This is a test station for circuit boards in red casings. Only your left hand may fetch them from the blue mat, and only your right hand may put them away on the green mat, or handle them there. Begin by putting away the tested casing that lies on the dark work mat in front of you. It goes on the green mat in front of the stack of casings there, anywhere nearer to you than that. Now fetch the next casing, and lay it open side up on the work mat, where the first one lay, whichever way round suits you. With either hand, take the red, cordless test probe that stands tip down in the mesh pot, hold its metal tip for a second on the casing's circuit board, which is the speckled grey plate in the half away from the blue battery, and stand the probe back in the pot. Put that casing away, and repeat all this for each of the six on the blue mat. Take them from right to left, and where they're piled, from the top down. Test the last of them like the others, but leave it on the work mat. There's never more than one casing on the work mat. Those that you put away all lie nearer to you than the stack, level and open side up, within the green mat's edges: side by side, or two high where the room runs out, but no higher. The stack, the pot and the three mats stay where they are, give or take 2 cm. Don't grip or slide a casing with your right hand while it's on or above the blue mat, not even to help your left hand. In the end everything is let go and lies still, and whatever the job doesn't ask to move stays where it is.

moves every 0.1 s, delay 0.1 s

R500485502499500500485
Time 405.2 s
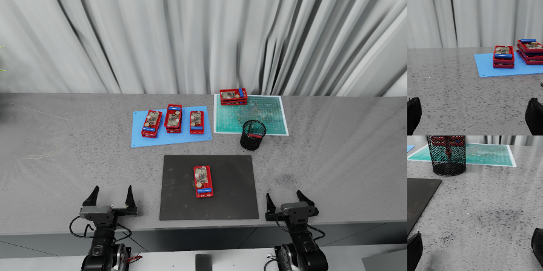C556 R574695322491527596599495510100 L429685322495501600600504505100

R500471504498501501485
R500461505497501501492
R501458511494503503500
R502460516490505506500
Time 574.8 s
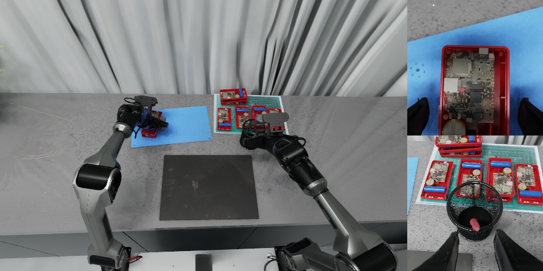C556 R554664363494566575600499509031 L450698398508584553599501484084

R491495506504497503500
R490495506504497504500
R490495506504497504500
R490495506504497504500
R491495506504498503500
R491495506504498503500
R492496505503498503500
R493497505503498503500
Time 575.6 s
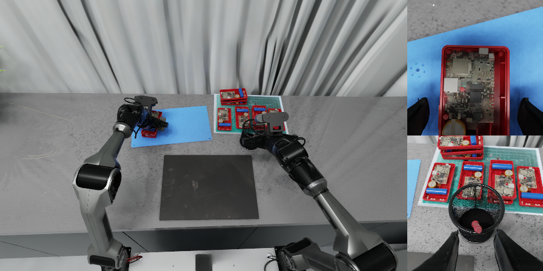C556 R554663363493565576600499510031 L450698398508584553599501484084

R493497504503498502500
R493497504502498503500
R493497504502498503500
R493497504502498502500
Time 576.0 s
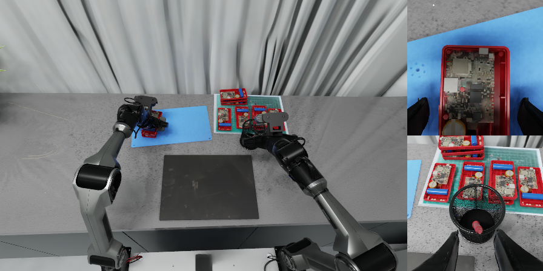C556 R554663364493564576599499510031 L450698398508584553599501484084

R494497504503499502500
R494496504503499502500
R494496504503499502500
R495496505503499502500
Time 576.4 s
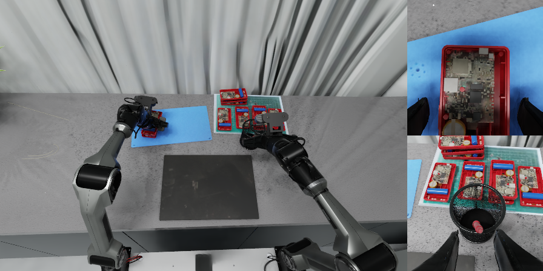C556 R554663363493565576600499510031 L450698398508584553599501484084

R495496505502499502500
R494497504502498502500 L500500500500501500464
R494496504503498502500 L500500500500501500464
R494496504502498502500 L500500500500501500478
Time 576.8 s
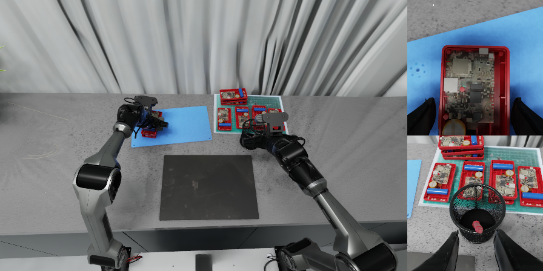C556 R554663363493565576600499510031 L450698398508584553599501484065

R494496504502499502500 L499500500500500500490
R494496504502499502500 L499499500500500500490
R494496504503499503500 L499500500500500500490
R494496504503499502500 L502484498502500500490
R494496504502499502500 L505467496503500500490
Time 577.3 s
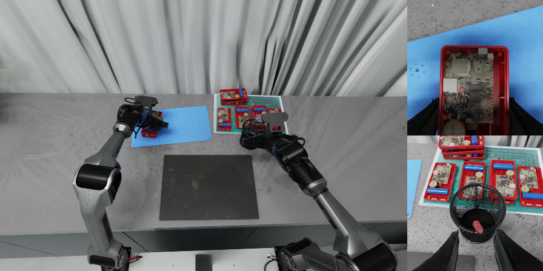C556 R554663363493565576599499510031 L450698398508584553599501484060

R494496504502499502500 L513470485502499500490
R494496504502498502500 L521478475500499500490
R494496504502498502500 L525490469
R494496504502498502500 L526500466496498500490
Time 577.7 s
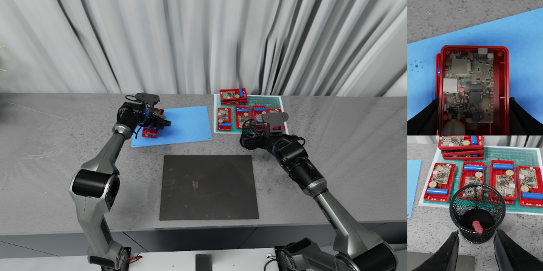C556 R554663363493565576600499510031 L455690393508583555599501484060

R494496504503499502500 L526503466496498501490
R494496504503499502500 L526503467497497501490
R494496504502499502500 L526503467497497502490
R494497504502499502500 L525505467497497502490
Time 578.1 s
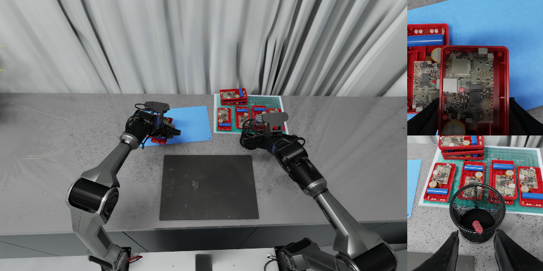C556 R554663364493564576600499510031 L466689380507585553599501485060

R494496504502499502500 L524506467497497502490
R494496504502499502500 L523507467497497502490
R495496505502499502500 L523508466497497503490
R495496505502499502500 L522508467496497504490
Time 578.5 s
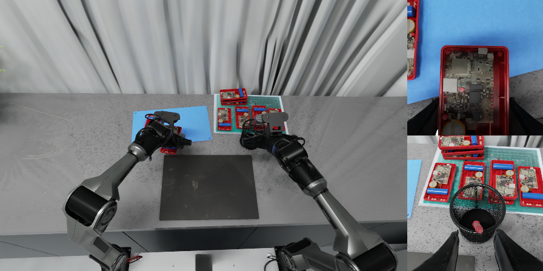C556 R554663363493564576600499510031 L474689371506585552599501487060

R494496504503498502500 L521509467496497504490
R494496504502498502500 L521510467497496505490
R494496504502499502500 L519511468497496505490
R494496504502499502500 L519512468497496505490
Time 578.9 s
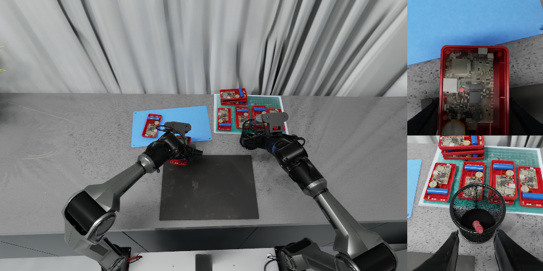C556 R554663363493565576599499510031 L484690359505586550599501489060

R494496504502499503500 L518513468497496506490
R494496504502499502500 L517514469498496507490
R494496504503499502500 L517516469498496507490
R494497504502499502500 L517519470498496508490
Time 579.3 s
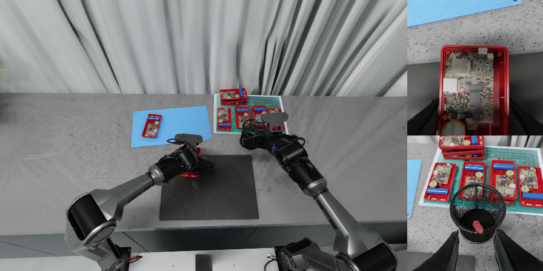C556 R554663363493565576599499510031 L493691348504587549600500491060

R495496504502499502500 L516521471498496509490
R495496504502498502500 L513529477498497508490
R494497504502498502500 L511534482499498508490
R494497504502498502500 L502533491500498508490
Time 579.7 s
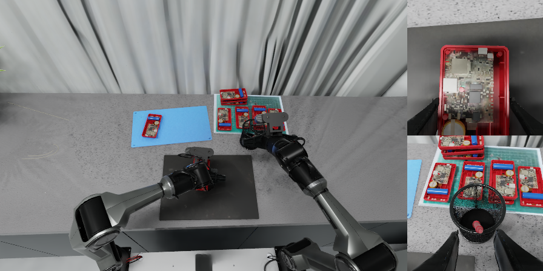C556 R554663363493565576599499510031 L502695338503588548600500493060

R494496505503499502500 L496531498500499508490
R494496505503499502500 L491524502500499508522
R494496504503499503500 L489518502500499508522
R494496504502499502500 L489511502500499509514
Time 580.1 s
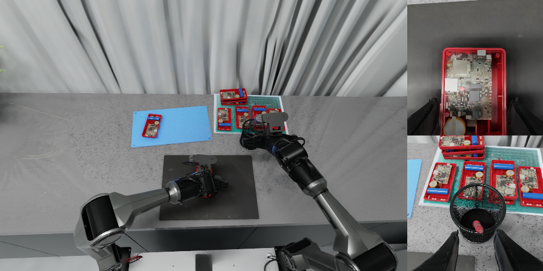C556 R554663363493565576599499510031 L504701335503588547600500493079

R494496504502499502500 L488506502499499509500
R494496504502499502500 L485492505499498508500
R495496504503499502500 L482478508499498507500
R495496504503499502500 L473478519499499506500
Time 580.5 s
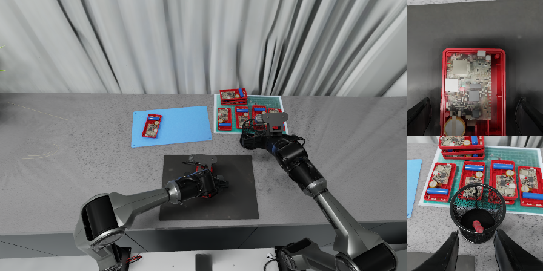C556 R554663363493565576599499510031 L504699336503588547600500493080

R495497505502499502500 L465484528500500506500
R495497504502499502500 L463493531500501506500
R495497504502499502500 L464497532500501506500
R495497504502498502500 L464499533500502505500
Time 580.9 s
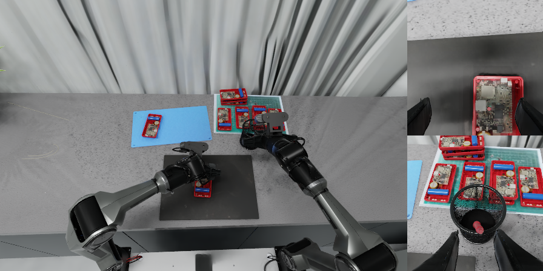C556 R553663364493564576600500510031 L496691344503588548600500493080

R495497504502498502500 L464499533500502505500
R495497504502499502500 L465499533500503505500
R496497504 L465499533500503504500
R496497504 L466497535501503503500
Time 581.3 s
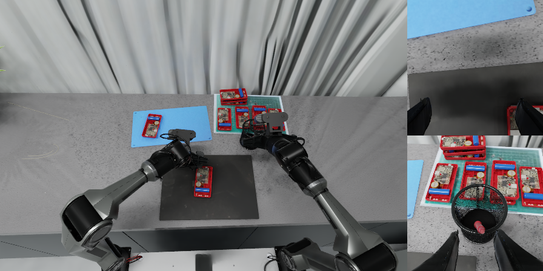C556 R553663364492564576599500510031 L486689354504587549600500491080

R496497504 L477499525501502503500
R496497504 L478500525500502503500
R496497504 L475502528500502503500
R496497504 L470503534499502502500
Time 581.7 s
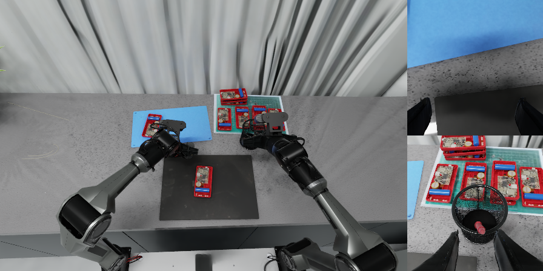C556 R553663364492564576599501510031 L478686362506586551599500489080

R497498503 L478507526499502503500
R498499502 L479507525499502502500
R498500502 L477504528499502502500
R498500502 L472502534500502501500
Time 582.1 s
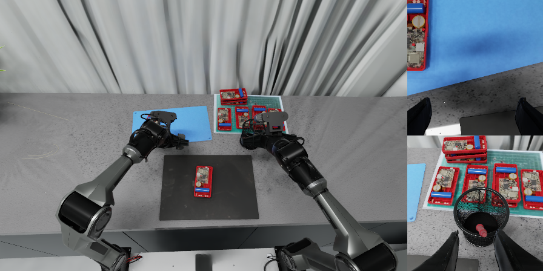C556 R553662364491563577599501511031 L470685370506585552599500488080

L478504526
L477504525498502501500
L476503527498502501500
L474503528498503501500
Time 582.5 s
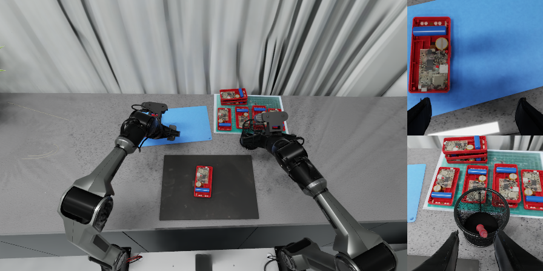C556 R552663364491563577599501511031 L462683379508584553599500486080

L478505521497502501500
L482506517497501500500
L485505515498501500500
L487505515
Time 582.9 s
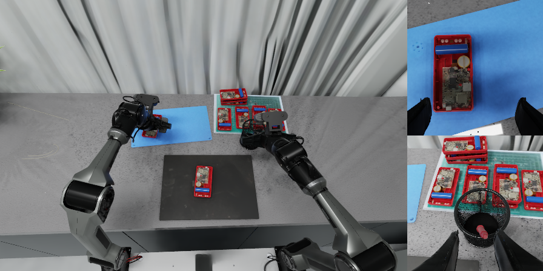C556 R552663365491563577599501511031 L455682385508584553599500484080

L489505513
L490505511
L492505509
L493505508498501499500
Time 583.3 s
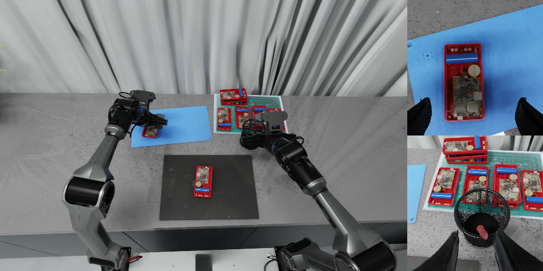C556 R552663365491563577599501511031 L451681389508584554599501484080

L494505508
L494505508
L494505508
L496506505
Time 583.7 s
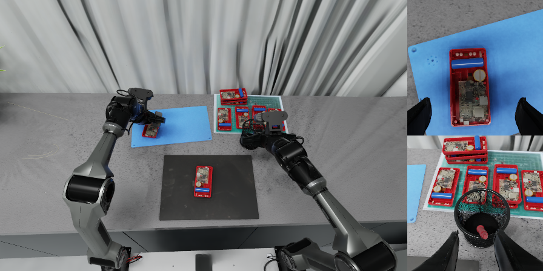C556 R552663365491563577599501511031 L449681391509584554598500483080

L498506503
L499507502
L500506502
L500506502
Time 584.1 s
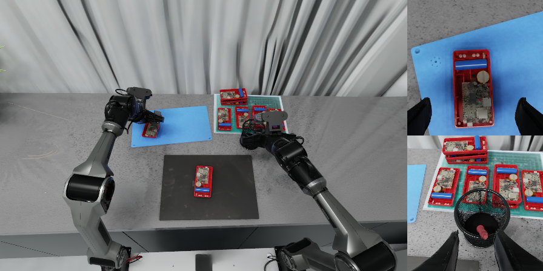C556 R552663365491563577599501511031 L448681392509584554599500483080

L500506502
L500506502
L499506502
L500506502
L500505502
L500504502
L500504501
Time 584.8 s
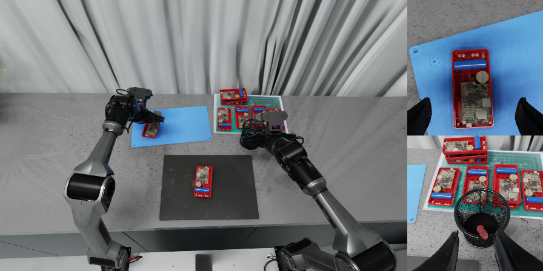C556 R552663365491563577599501511031 L449681392509584553598500483080

L500504501
L499504501
L499504501
L500504501
L500504501
L500504501
L500504501
L500504501
L500503501
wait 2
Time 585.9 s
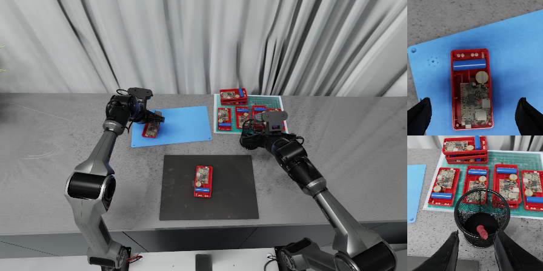C556 R552663365491563577599501511031 L449682392510585552598499483080

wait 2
R502504501496498499500
R505509503492496498500
R505515504486493497500
R506521503481491497500
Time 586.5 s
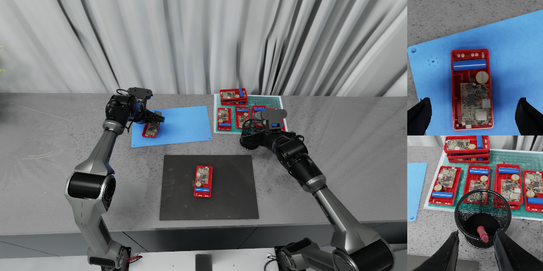C556 R552663366489566575599501513031 L449682392510585552598499483080

R503524505484493498500
R500525506489495499500
R498523505494498501500
R499520504497499502500
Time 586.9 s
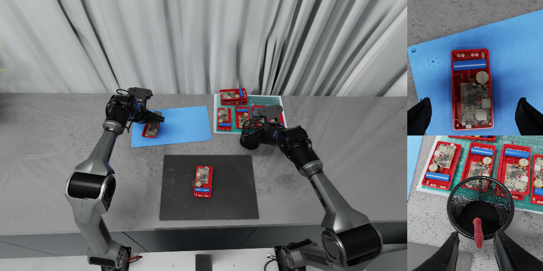C556 R553670369487576564598499521031 L449682392510585552598499483080

R499512501498500502470
R500508498498500502470
R501505496498501502485
R501504496498501502493
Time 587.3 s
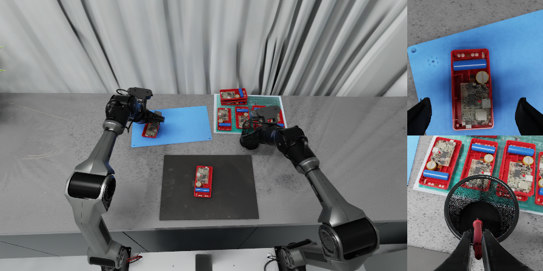C556 R553673371487577563598499522008 L449682392510585552598499483080

R501504496498501502493
R500504496498501502493
R501488494
R502471492
R503450488500500502493
R505436484502499503493
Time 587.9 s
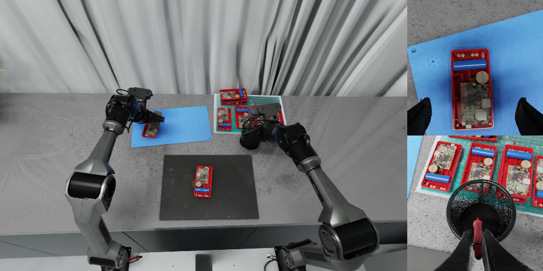C556 R553668371487577563598499521008 L449682392510585552598499483080

R502435476505499505493
R497437469508498507493
R486461463504498507493
R475482460500497506493
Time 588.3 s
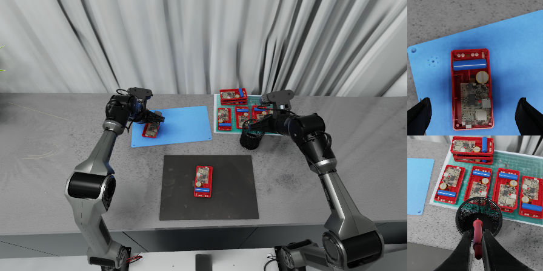C556 R554648366484571568598500522008 L449682392510585552598499483080

R471497462497498505493
R471507465495498505493
R471514467493499505493
R470517467492498505493
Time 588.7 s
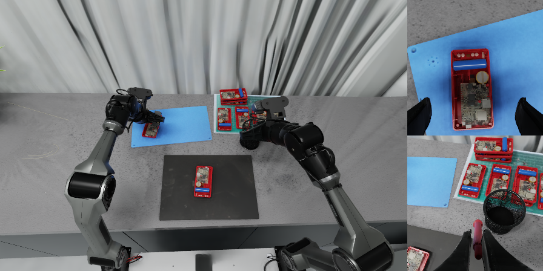C556 R544645356478571567597506525008 L449682392510585552598499483080

R480514475494499503493
R481515477493499502493
R478518476492500502493
R473523473491500502493
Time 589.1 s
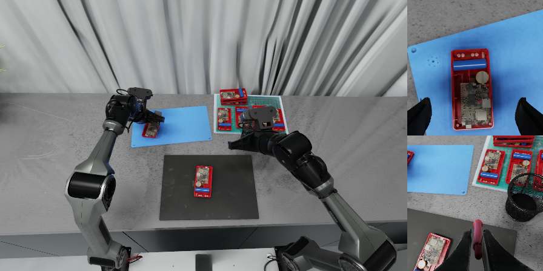C556 R535649348474573563596511527008 L449682392510585552598499483080

R481521479492500501493
R481523480492500500493
R479525480491500498493
R475527479491500498493
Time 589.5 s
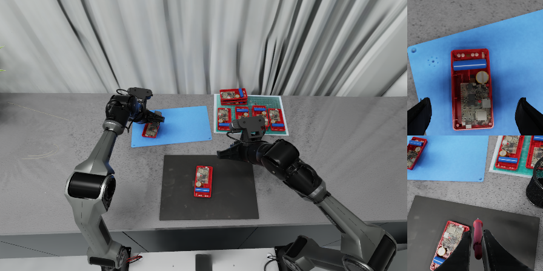C556 R526653342470576558595516527008 L449682392510585552598499483080

R482525483492501497493
R487523486493502496493
R490521489494502495493
R492520490494502495493
